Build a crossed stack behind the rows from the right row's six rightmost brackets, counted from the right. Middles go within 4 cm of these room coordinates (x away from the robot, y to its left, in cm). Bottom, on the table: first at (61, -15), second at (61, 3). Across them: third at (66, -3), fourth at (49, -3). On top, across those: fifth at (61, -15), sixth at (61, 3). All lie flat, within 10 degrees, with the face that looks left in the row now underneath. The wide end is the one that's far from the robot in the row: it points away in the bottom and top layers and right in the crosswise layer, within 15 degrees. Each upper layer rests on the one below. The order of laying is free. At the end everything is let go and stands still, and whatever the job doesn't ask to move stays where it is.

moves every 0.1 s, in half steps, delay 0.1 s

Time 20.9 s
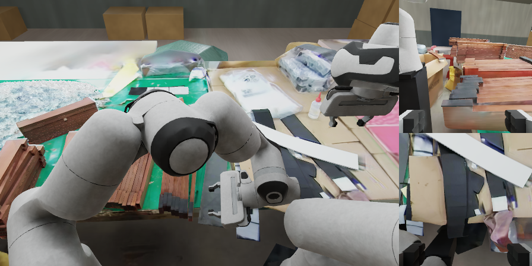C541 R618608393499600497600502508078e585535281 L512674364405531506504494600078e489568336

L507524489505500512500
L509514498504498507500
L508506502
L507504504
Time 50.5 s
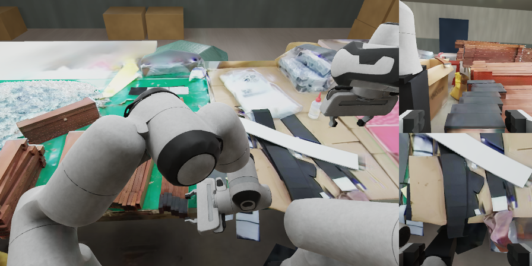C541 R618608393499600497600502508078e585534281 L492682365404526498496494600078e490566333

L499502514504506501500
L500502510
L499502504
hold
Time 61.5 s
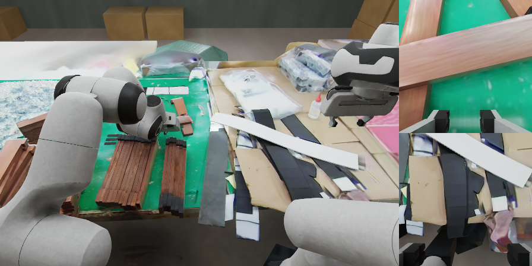C541 R618608393499600497600502508078e585534281 L454693477499592538600499507029e443575373

L509510529505500503500
L508508527505500503500
L508510525505500503500
L508510525
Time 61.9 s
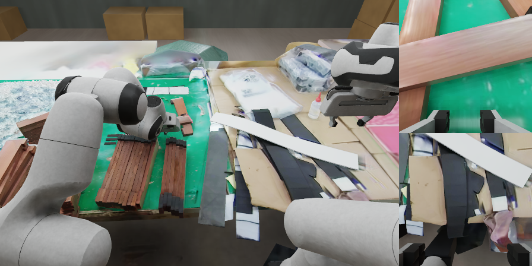C541 R618608393499600497600502508078e585534281 L454693478498592539600499506029e443576373

L507510522
L505508520
L503504513
L500500508
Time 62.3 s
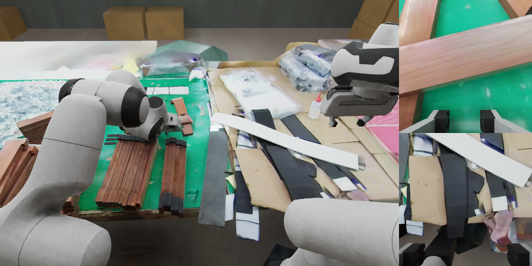C541 R618608393499600497600502508078e585534281 L455694481497592540600500506029e443579374

L500496502
L499494498
L499496496
L499496496
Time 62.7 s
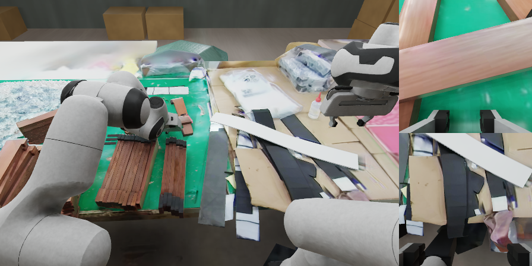C541 R618608393499600497600502508078e585534281 L455694482497591541600500507029e444579374

L499496496
L499496496
L499496496
L499496496
L499496496
L499496496
L499496496
L499498494
L499498494
L499500494
L499500496
hold
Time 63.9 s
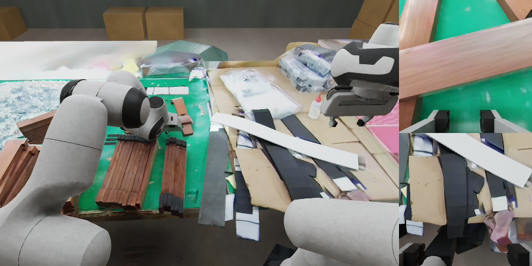C541 R618608393499600497600502508078e585534281 L455694481497591541600500507029e444579374

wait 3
L500500510
L499500520502500500500
L496500540504500499500
L493500562506500499500
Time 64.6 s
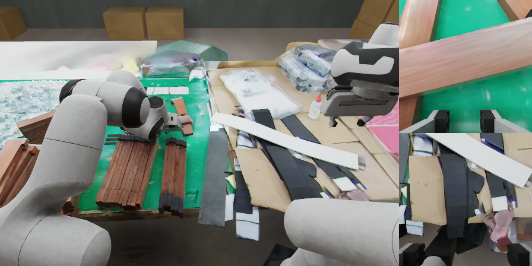C541 R618608393499600497600502508078e585534281 L455693481497591541600500507029e443579374

L492504584508500500500
L492512599510500500500
L494520608510502500500
L495524610510502500500
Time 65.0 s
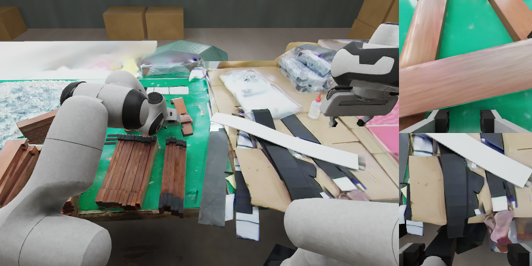C541 R618608393499600497600502508078e585534281 L453691491496589545600500508029e442584376

L495524610510504500500
L496522608510504500500
L498518600510504500500
L498518592510504500500
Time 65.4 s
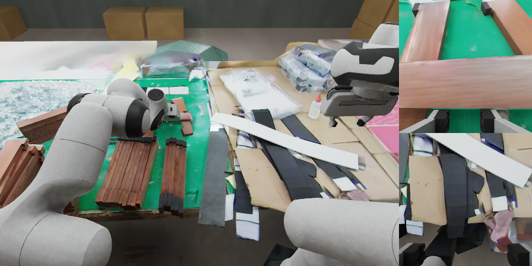C541 R618608393499600497600502508078e585534281 L451691503495587549600501509029e441594379

L501516579509506498500
L502516568507506498500
L501516554505506497500
L502516544505504497500
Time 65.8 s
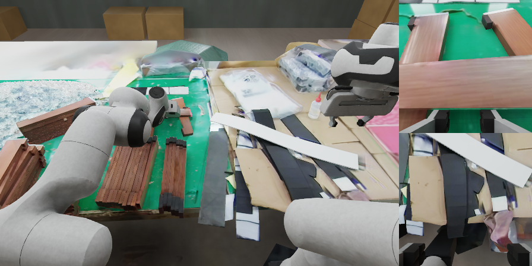C541 R618608393499600497600502508078e585534281 L451691512494586551600501509029e440604381

L503514532503504497500
L505514522
L507514514
L505512512
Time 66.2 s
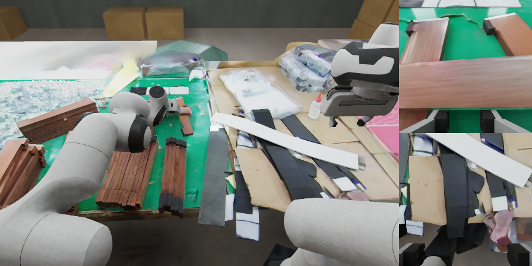C541 R618608393499600497600502508078e585534281 L451692514494585553600501509029e440610381

L506512510
L504508509
L503502511
L504494509
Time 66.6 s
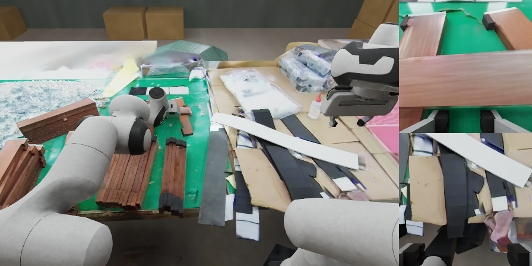C541 R618608393499600497600502508078e585534281 L451694515496585552600500508029e439612381

L504490507
L503490505
L502492500
L502496499
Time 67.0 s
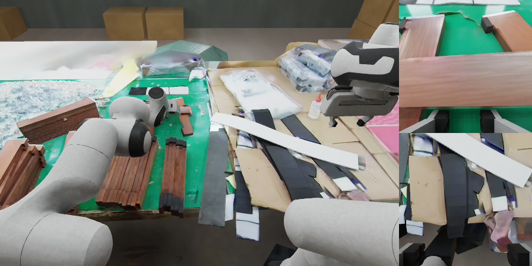C541 R618608393499600497600502508078e585534281 L451693516497585553600499507029e439614381

hold
hold
hold
hold
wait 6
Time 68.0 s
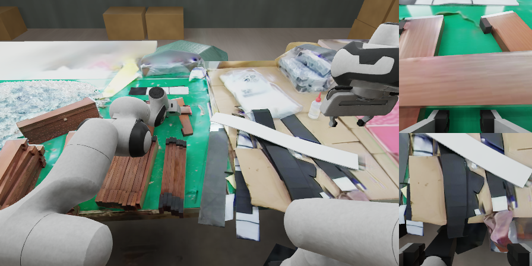C541 R618608393499600497600502508078e585534281 L452694516497585553600500507029e439614381

L498496500
L498496500
L498496500
hold
hold
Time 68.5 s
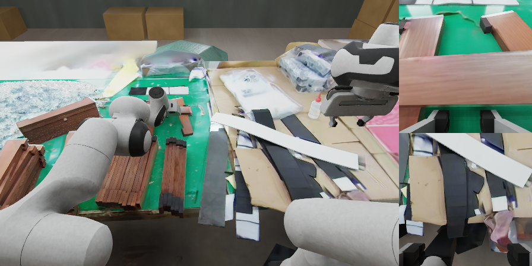C541 R618608393499600497600502508078e585534281 L451693516497585552600500507029e439613381

hold
hold
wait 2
L499490489
L501482480
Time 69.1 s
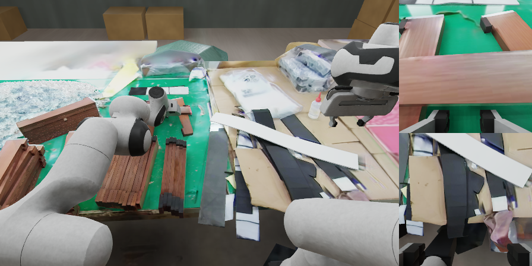C541 R618608393499600497600502508078e585534281 L451693515497585552600500507029e439611381

L501452461491500502500
L505426448479498501500
L509386432461494501500
L514358419447490499500
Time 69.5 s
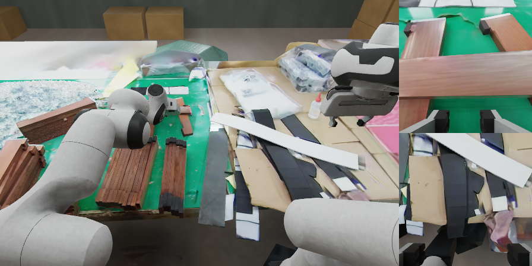C541 R618608393499600497600502508078e585534281 L451686511496588547600501508029e440600380

L539364390454474495540
L566386368467460494540
L584436350487444495535
L592478337500434498513
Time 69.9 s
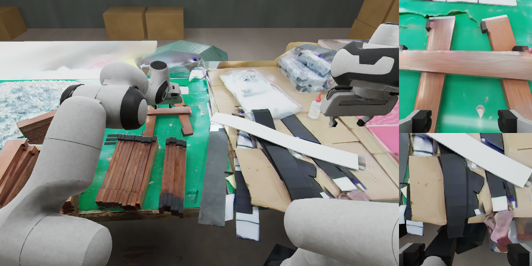C541 R618608393499600497600502508078e585534281 L458666498493595529597500524074e445579373

L588498336510430502500
L584502342515430506500
L581496349516432510500
L581490355518432513500
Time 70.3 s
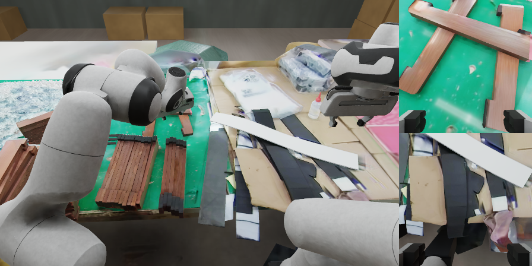C541 R618608393499600497600502508078e585534281 L472667474482594528582499557076e458564360

L582486360521434515500
L581486357520434517500
L578490350521436524500
L575490346522438528500
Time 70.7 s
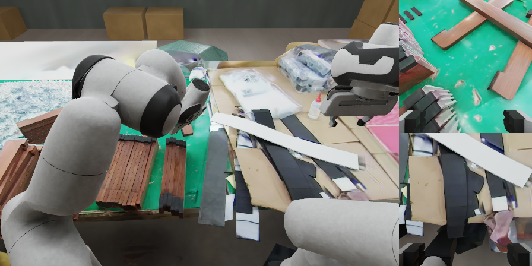C541 R618608393499600497600502508078e585534281 L485666452466591525556498582076e470557346

L571492338524442535500
L567494335525444539500
L558496331526452546500
L551498333524458551500
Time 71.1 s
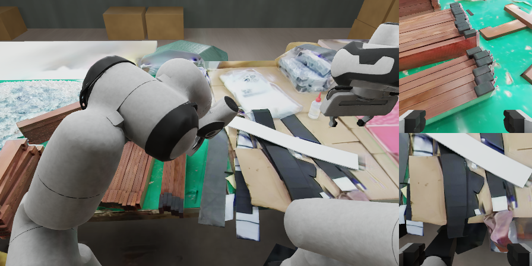C541 R618608393499600497600502508078e585534281 L496667424444581517528499596076e480554331

L541500335525466556500
L534504337524472560500
L530512345522478561500
L529520349520482563500
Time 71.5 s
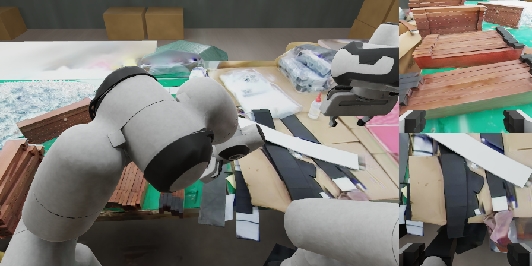C541 R618608393499600497600502508078e585534281 L500667394422562508510499600076e487555319

L529530367519484558500
L531538384516484553500
L531546417514488545500
L528550443513490538500
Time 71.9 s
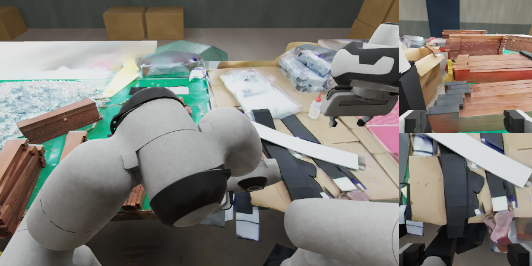C541 R618608393499600497600502508078e585534281 L501670371408539502501497600076e494561312

L528546470511492530500
L526540486511494523500
L527528500509498515500
L527518507510500509500
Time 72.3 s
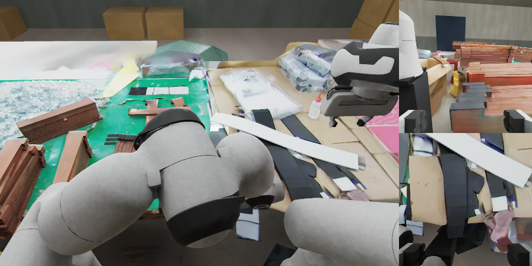C541 R618608393499600497600502508078e585534281 L501675366404527499498496600076e499569311

L527512509509500504500
L527508509510500502500
L527506509510502502500
L524508510510502502500
